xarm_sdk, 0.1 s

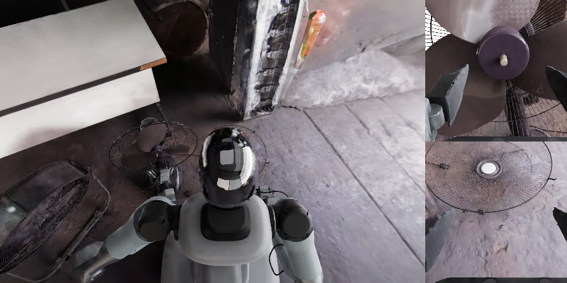R 286 -205 267, 79 13 -60, 15 -99 -3, 92. L 369 306 441, 95 30 -6, 27 -92 -27, 75. Camera -190 41 1591, 50 -1 -87, -1 -100 0
right.set_servo_cartesian([285.8, -205.3, 266.7, -177.1, -52.7, 6.1])
right.set_gripper_position(850)
left.set_servo_cartesian([369.1, 306.0, 441.2, -102.3, -73.8, -60.9])
left.set_gripper_position(696)

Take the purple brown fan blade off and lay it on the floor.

left.set_servo_cartesian([384.3, 311.7, 442.2, -101.5, -73.8, -61.5])
left.set_gripper_position(704)
